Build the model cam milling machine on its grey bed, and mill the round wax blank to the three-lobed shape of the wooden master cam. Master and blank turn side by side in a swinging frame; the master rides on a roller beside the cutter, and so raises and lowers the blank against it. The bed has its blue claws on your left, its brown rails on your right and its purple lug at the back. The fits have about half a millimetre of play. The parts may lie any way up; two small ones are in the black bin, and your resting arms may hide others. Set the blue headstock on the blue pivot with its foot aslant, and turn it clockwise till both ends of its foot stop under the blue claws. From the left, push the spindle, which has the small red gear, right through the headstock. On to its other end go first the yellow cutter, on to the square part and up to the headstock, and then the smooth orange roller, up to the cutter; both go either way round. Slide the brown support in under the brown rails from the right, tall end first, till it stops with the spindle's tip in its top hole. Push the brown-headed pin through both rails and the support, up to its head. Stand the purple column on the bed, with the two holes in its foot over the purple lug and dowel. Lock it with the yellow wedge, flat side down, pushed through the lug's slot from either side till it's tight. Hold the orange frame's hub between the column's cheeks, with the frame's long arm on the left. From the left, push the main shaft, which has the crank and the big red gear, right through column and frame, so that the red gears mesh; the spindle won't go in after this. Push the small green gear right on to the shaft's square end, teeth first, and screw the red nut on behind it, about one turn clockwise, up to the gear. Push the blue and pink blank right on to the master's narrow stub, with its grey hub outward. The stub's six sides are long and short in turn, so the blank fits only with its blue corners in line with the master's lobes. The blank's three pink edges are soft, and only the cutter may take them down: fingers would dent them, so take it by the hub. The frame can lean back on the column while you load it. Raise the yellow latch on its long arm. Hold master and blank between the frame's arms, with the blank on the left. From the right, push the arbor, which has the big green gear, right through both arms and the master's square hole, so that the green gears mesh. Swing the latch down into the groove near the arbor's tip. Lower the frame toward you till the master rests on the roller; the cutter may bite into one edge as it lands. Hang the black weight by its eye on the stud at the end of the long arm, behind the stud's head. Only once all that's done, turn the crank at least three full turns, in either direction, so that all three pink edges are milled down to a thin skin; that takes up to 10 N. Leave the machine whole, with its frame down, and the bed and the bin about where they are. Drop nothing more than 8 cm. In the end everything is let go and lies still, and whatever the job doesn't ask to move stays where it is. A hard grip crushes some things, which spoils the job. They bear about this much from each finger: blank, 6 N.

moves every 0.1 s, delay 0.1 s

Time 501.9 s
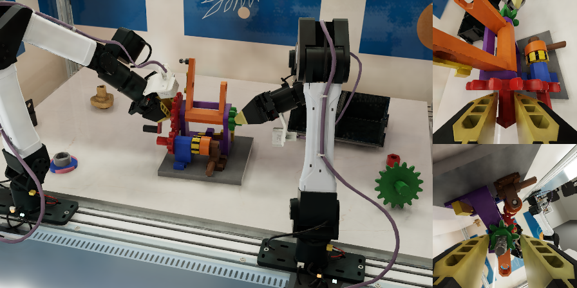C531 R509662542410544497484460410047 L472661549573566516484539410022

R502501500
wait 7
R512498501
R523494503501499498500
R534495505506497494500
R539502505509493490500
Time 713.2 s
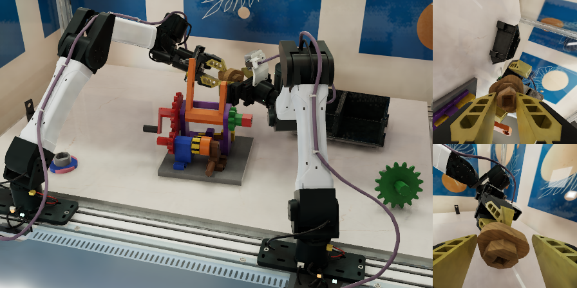C531 R505654589428493569569490572084 L505655591592531475537411525025

hold
hold
hold
R500500500500500500460
R500500500500500500460
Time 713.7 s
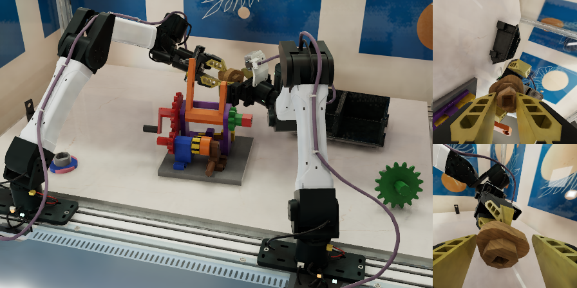C531 R505654589428493569569490572075 L505655591592531475537411526025

R500500500500500500460
R500500500500500500460
R500500500500500500460
R500500500500500500460
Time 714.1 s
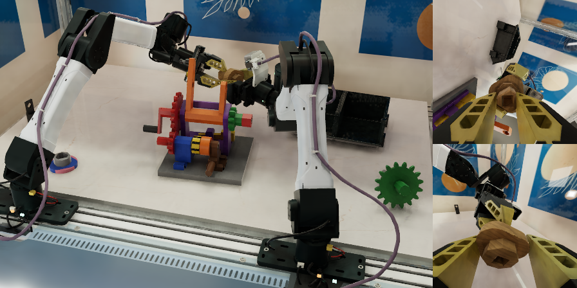C531 R505655589427493568569490572064 L505655591592531475537411526025

L500500500500500500522
L500500500500500500522
L500500500500500500518
hold
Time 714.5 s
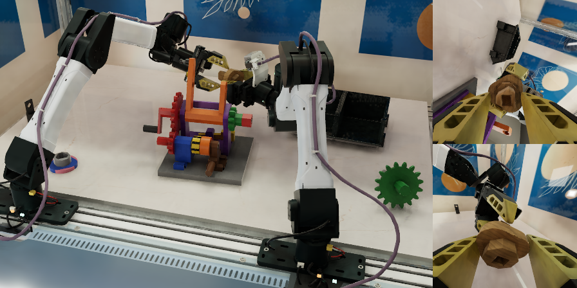C531 R505655589427493569569490572064 L505655591592531475537411526045

R500498500
hold
R500498500
R500498500
hold
hold
hold
hold
R500498500
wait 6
R500498500499500501490 L491489504503500499540
R500498501498500502490 L481478507505499498540
R500498501497500503490 L473466510508499497524
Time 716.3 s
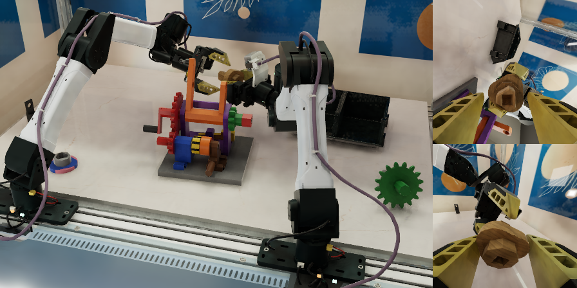C531 R505655589427493569569490572064 L504655591591532475538411526074

R500498501497500503490 L474462510509499496500
R499499501495500503490 L475455509516501495500
R499499502494500503490 L478448505523504494500
R499499503493500503490 L485445502529506494500
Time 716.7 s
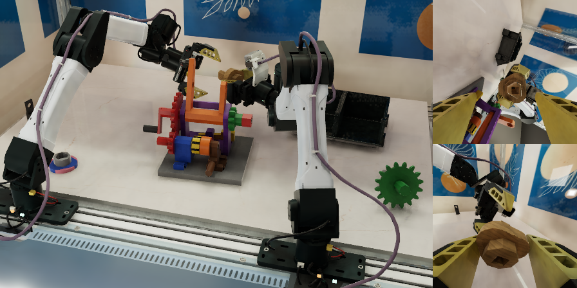C531 R505655589428493569569491572064 L496655595591534478539410522088

R499499503492500504490 L488447501532506495500
R500499503491500504490 L493452499533507495500
R499498503491500504490 L497457497533507496500
R499497504491500504490 L499458497533507496500
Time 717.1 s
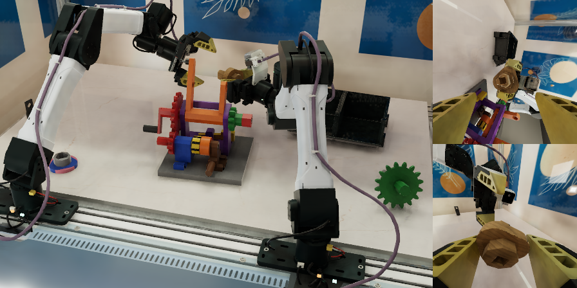C531 R505655590428495569569496572064 L494649595591536480536407497088

R499495504491500504490 L501457495533507496500
R499494503490500504490 L502455495534508496500
R499493503490501505490 L503453494535509495500
R499491503489501505490 L503453494535509495500
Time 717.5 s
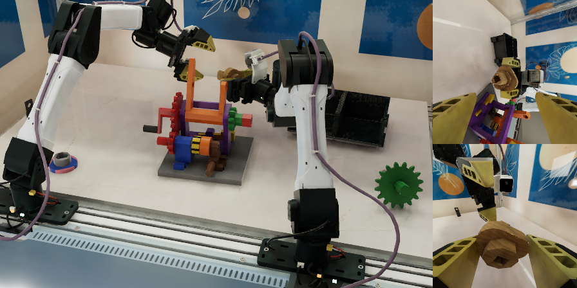C531 R505656591428498569569502572064 L494646595590539483535409476088

R498487503490501505490 L501454494534508496500
R499484503490501505490 L500454495534508496500
R499481502491501505490 L500454496534508496500
R499479502491501506490 L499453495534509496500
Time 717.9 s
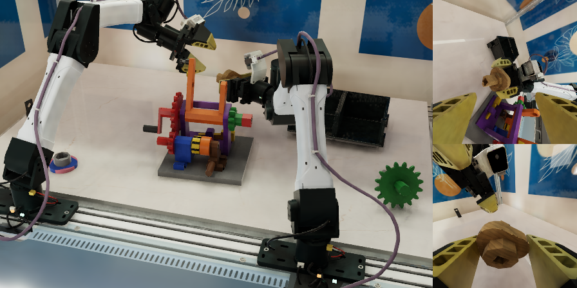C531 R504659593429503570570511570064 L495643594590542486531418451088

R498478502491500506490 L499454495533509497500
R498479502491500506490 L498454494533509497500
R498480501491501505490 L498455493533509497500
R498482500490501505490 L498456492533509497500
